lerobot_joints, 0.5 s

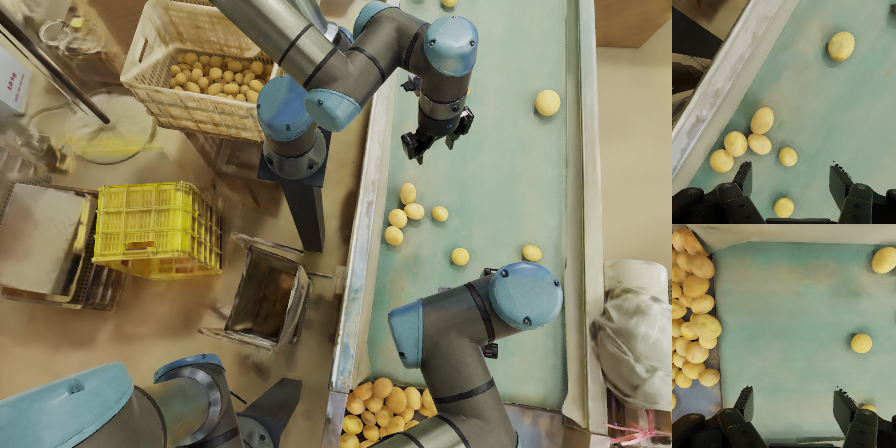R joints 117 -86 110 -123 -95 27, 417 -2 741, 17 -1 -99, 0 100 -1, 68. L joints 61 -123 143 -121 -90 29, 309 322 704, 16 -8 -98, 83 54 9, 66. Camera 162 -72 1526, -4 25 -97, 99 15 0
{"right_j1.pos": 117.3, "right_j2.pos": -85.6, "right_j3.pos": 110.1, "right_j4.pos": -123.4, "right_j5.pos": -95.4, "right_j6.pos": 27.4, "right_grip.pos": 78, "left_j1.pos": 60.9, "left_j2.pos": -123.4, "left_j3.pos": 143.4, "left_j4.pos": -120.5, "left_j5.pos": -90.2, "left_j6.pos": 29.1, "left_grip.pos": 75}

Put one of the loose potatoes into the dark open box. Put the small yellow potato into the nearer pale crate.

{"right_j1.pos": 125.4, "right_j2.pos": -64.6, "right_j3.pos": 98.1, "right_j4.pos": -125.9, "right_j5.pos": -92.4, "right_j6.pos": 36.0, "right_grip.pos": 78, "left_j1.pos": 56.9, "left_j2.pos": -108.2, "left_j3.pos": 150.5, "left_j4.pos": -135.4, "left_j5.pos": -91.1, "left_j6.pos": 44.4, "left_grip.pos": 75}
